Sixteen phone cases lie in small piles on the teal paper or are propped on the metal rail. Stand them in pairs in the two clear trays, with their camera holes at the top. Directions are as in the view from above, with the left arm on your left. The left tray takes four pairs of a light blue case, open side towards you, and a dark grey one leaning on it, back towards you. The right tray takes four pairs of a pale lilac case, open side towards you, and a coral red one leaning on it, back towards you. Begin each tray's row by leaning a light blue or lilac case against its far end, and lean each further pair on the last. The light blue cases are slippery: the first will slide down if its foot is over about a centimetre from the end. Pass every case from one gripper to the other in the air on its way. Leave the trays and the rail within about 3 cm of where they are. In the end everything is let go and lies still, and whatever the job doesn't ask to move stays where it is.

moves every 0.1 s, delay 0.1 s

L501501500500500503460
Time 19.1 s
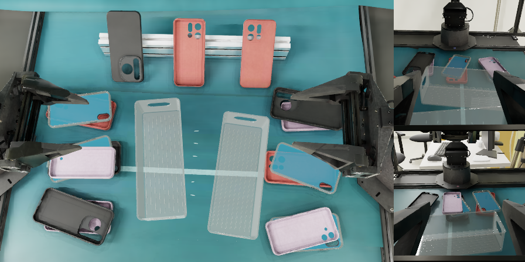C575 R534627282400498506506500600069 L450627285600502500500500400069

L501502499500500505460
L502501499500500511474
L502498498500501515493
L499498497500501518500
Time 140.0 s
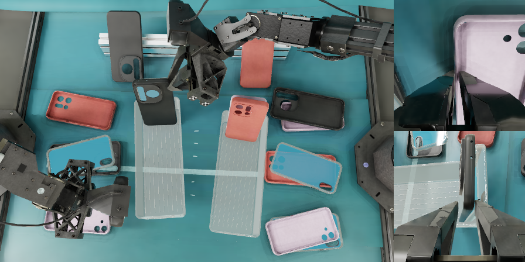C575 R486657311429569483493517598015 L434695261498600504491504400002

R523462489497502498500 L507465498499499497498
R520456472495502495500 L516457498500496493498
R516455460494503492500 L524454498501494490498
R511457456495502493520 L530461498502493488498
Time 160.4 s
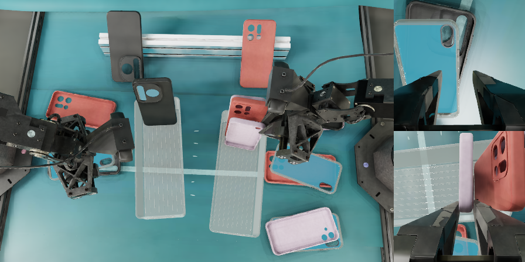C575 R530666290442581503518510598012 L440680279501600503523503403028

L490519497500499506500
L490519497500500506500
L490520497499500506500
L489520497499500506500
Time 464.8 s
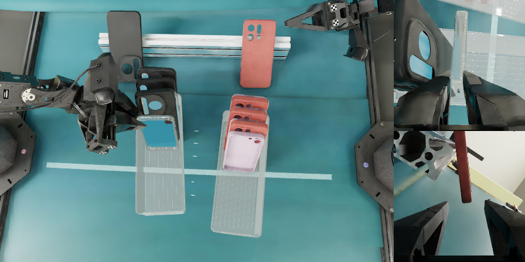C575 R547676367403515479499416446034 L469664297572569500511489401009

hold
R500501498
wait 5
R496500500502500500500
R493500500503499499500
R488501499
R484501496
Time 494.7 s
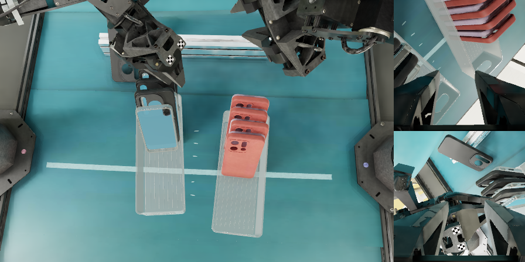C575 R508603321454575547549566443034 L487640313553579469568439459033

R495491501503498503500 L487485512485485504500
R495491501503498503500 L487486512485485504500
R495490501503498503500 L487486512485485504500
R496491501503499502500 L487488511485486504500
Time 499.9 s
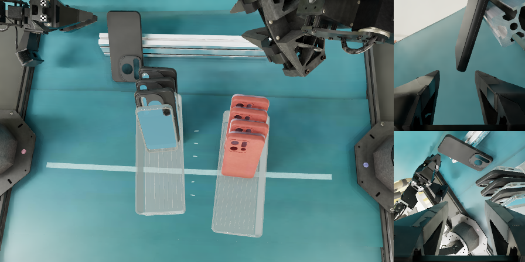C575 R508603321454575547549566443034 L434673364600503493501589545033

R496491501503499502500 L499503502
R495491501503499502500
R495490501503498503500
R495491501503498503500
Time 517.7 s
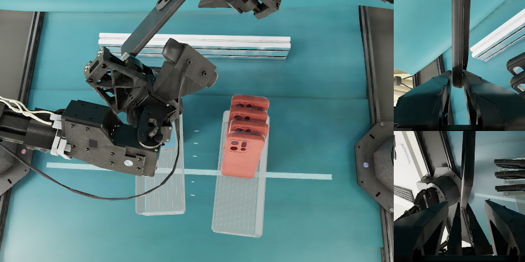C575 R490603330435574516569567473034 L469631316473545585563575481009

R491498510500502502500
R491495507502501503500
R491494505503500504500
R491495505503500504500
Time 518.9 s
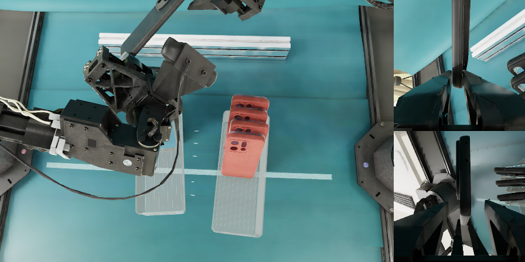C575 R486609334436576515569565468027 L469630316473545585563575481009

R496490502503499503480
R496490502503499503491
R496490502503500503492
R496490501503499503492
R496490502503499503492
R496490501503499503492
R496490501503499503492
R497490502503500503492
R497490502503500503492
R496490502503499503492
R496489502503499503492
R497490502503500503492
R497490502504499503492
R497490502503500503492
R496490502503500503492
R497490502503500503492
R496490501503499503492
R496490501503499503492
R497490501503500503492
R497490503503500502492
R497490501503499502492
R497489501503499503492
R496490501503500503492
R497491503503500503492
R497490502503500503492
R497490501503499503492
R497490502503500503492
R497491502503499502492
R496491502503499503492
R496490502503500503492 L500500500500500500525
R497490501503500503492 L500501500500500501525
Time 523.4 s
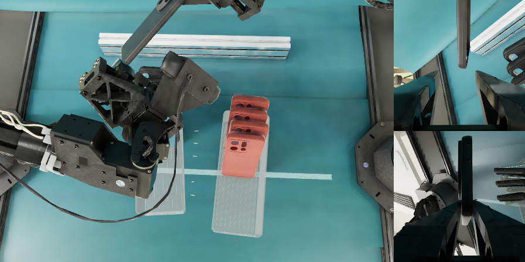C575 R486609334436576515570565469009 L471626308476547585562574476033

R494486484513485504492 L493489486488517493500
R493484479515482505492 L490493488488519493500
R494483476515480506492 L490497488488519493500
R494485477515480506492 L491500488487520493500
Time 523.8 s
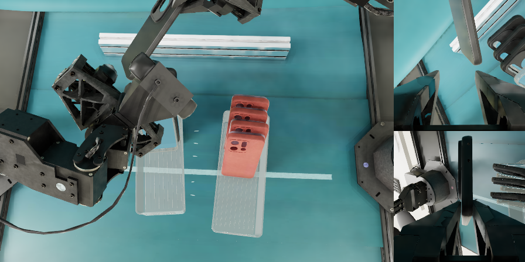C575 R485610328433574512573568490009 L468622302497559581561565454033

R494487477515480506492 L491502487487520493500
R495489478515481506492 L491504487488519494500
R495489477515481506492 L491506486488520494500
R495490477515481506492 L491507486487520494500
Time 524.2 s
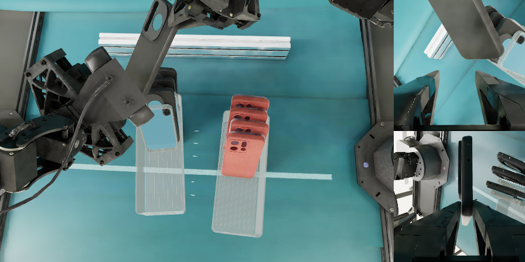C575 R484611319429571506570569518009 L464622298519570569552552432033

R494491478515480506492 L491508486487520494500
R494492477515480506492 L492511487487519494500
R495494478515481505492 L493513487487519494500
R494494477515481506492 L492515489488518494500
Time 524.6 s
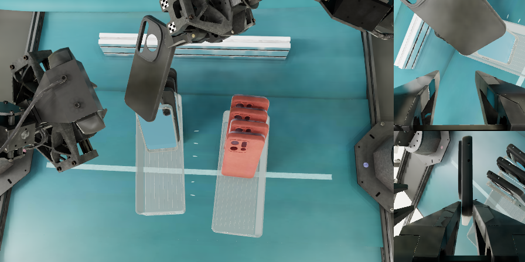C575 R484614311427569498561565545009 L459624293540577550536537414033

R494495476515480506492 L492516489487518494500
R495497477514481506492 L492518487487518494500
R495497478514481506492 L493519488487517494500
R494499477514481506492 L494521488487517494500
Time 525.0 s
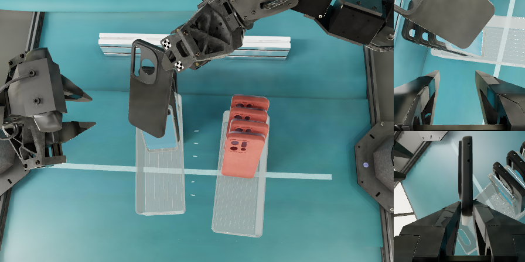C575 R484618303427568491546558567009 L454628289555579527517521404033

R494501477514480506492 L494521488487516494500
R494503477514481505492 L496517490489512496500
R494506478514481505492 L499514493491508497500
R492508478514481505492 L502509495494504499500
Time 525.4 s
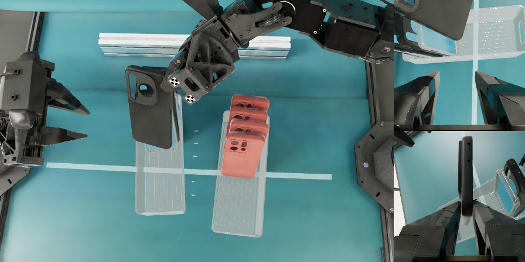C575 R485623295428568484525547585009 L450633286563578506499509400033

R492512478513481504492 L503506497496501500500
R493515480512482504492 L504503498
R492516481512483504492 L504503499
R493519489509488504492 L504504499
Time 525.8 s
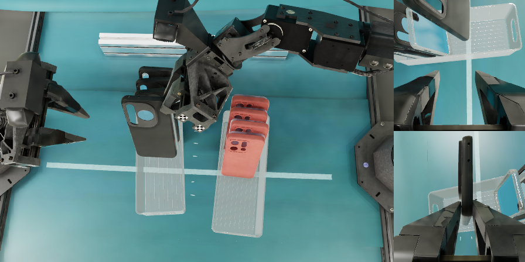C575 R486631288431569477503534594009 L450634285563577502496506400033

R494521494506492503492 L504504499
R494522500503496503492 L504503499
R495521504502499503492 L504503499
R495515506501501503492 L505503499
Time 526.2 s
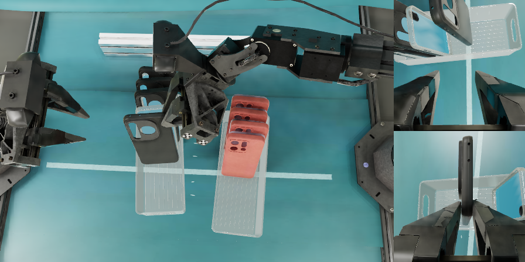C575 R486641286433570474493528596009 L450634285563577502496506400033

R495510507501501503492 L505502499
R496510508 L504503499
R496508508502501503492 L505502499
R495505507502501503492 L505503499
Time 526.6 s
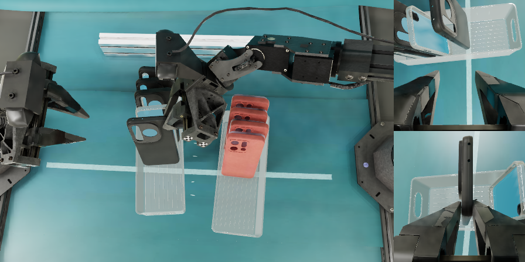C575 R485647288433570474493529596009 L450634285563577502496506400033

R495504506 L504503499
R496502505 L504503499
R496501505 L505503499
R496502505 L505503499
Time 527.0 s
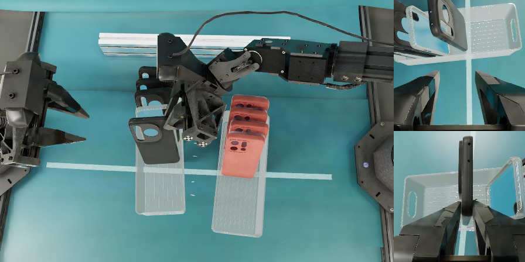C575 R485650288433570474493529596009 L450634285563577502496506400033

R496503506 L504503499
R496500505 L504503499
R496497504 L504503499
R496496503 L505503499
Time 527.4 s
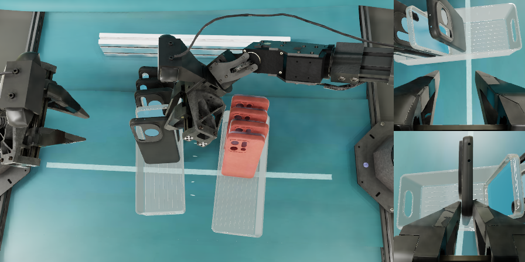C575 R485652289433570474493529596009 L450634285563577502496506400033

R496496503 L505502500
R496495504 L504503500
R496494504 L504503500
R496494503 L504504500
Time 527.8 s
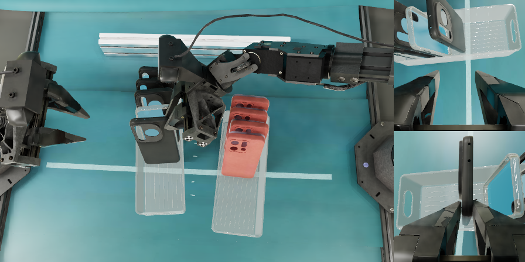C575 R485652289433570474493529596009 L450634285564577502497505400033

R496494503 L504504499
R496495504 L504504499
R496494504502500503492 L504503500
R496494503 L504503499
R496494503 L504503499
R496495504 L503503499
R496495503 L503503499
R496495503 L503503499
R496494504 L503504499
R496494504 L504503499
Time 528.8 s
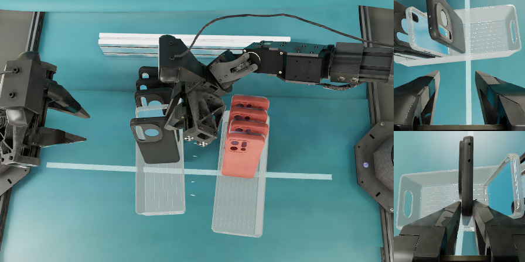C575 R485653289433569474493528596009 L450634285564577502497505400033

R496494503 L503504499
R497495502 L503504499
R497495502 L503504499
R496494503 L504503499
R497495502 L503504499
R497495502 L503504499
R496494503 L503504500
R496494502 L504503499
R497495502 L504503500
R497496504 L503504500
R497497507501502503492 L503504500
R497498509501503504492 L503504500
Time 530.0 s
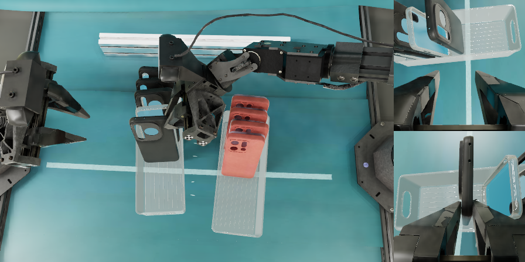C575 R485653290432569475493528596009 L450634285564577502497505400033

R498499508501503503492 L503503500
R498499508501501502492 L503503499
R498499508 L503504500
R498499508 L504504499
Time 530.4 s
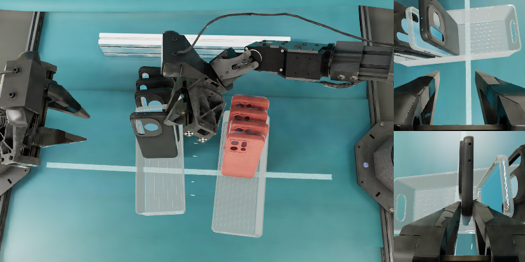C575 R485654292431568476494528596009 L450634285564577502497505400033

R498500506 L504503499
R497501504 L503504500
R497502503 L503504499
R498502502 L503504499
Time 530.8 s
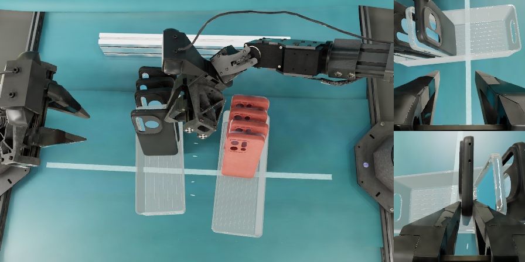C575 R485655293431568476494528596009 L450634285564577502497505400033

R498502502 L503504499
R498501502 L503504499
R498502501 L503504499
R498501502 L503503499
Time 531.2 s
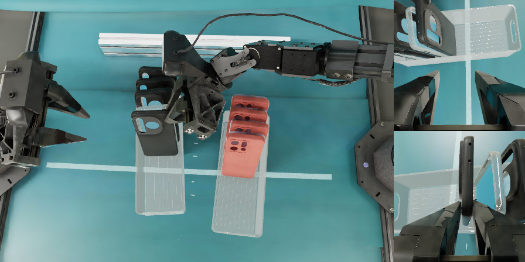C575 R485657294431568476494528596009 L450634285564577502497505400033

R498501501 L503504499
R498501502 L503504499
R498501502 L504503499
R498501502 L503504499
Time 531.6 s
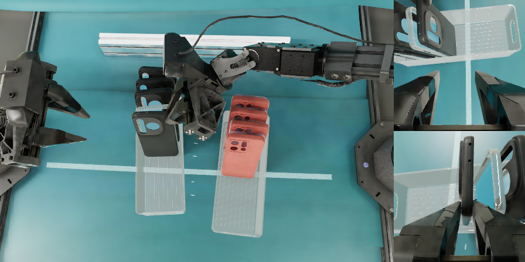C575 R485658294431568476494528596009 L450634285564577502497505400033

R498501501 L504503499
R498502502 L504503499
R498503502 L503504499
R498503501 L504503500
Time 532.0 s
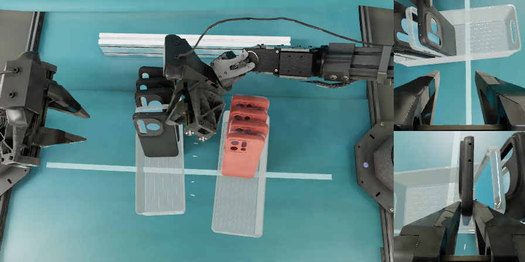C575 R485659294430568476494528596009 L450634285564577502497505400033

R498503501 L503504499
R500500500500500500492 L503503500
R500500500 L503503499
L503504499
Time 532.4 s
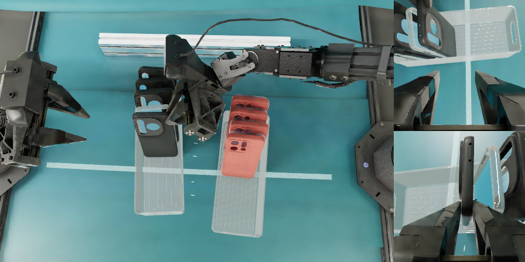C575 R485660294430567476494528596009 L450634285564577502497505400033

L503504499
R499501500500500500514 L504503499
R500501500500500500505 L503503499
L503504499
R499498501 L504504499
R499498501 L503504499
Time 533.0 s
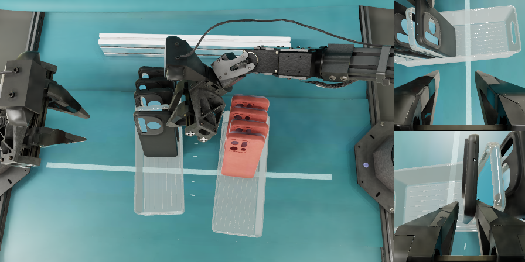C575 R485660293431568476494529596014 L450634285564577502497505400033

R498498501 L503504499
R499498501 L503504499
R499498501 L503504499
R499497501 L503503499
R500496501 L503502500
R501495501 L502502500
R504492502 L502501501
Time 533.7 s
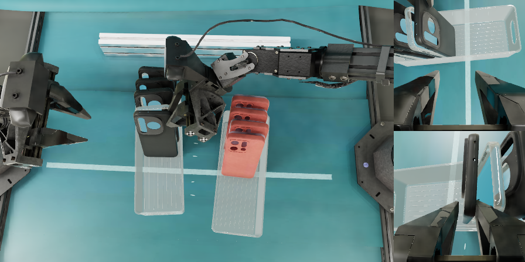C575 R485660293431568475494529596014 L450635285563577502497505400033

R506489503 L502501500
R509484505 L502501500
R510481506
R516473507
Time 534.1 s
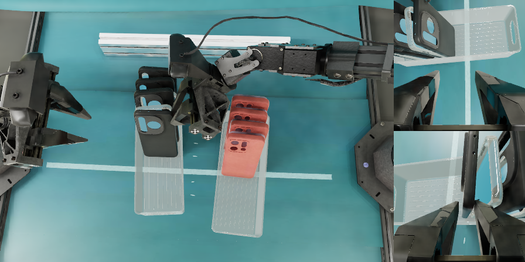C575 R488659294431568475494529595014 L450635285563578501497505400033

R521466508
R523457510
R523452510
R517458507501500502520
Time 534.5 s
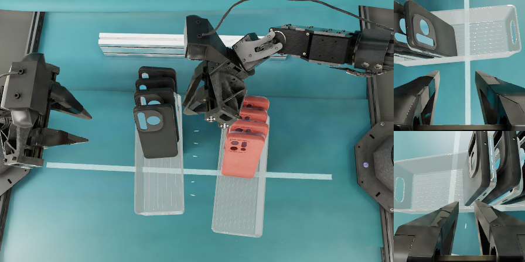C575 R495650297431568475495530595014 L450635285563578501497505400033

R510464505502500503520
R503474504502500503512
R499482503502500503500
R497486502501500503500
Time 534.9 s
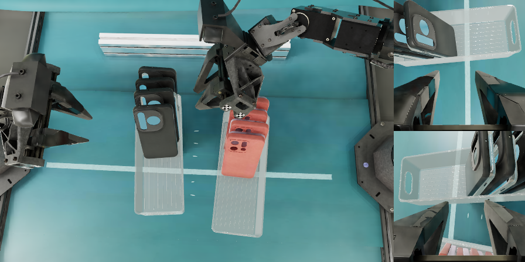C575 R499642298432569475495530595033 L451635285563578501497505400033

R497487502501500503500
R497487502501501503500
R496487503502501503500
R496488503502501503500
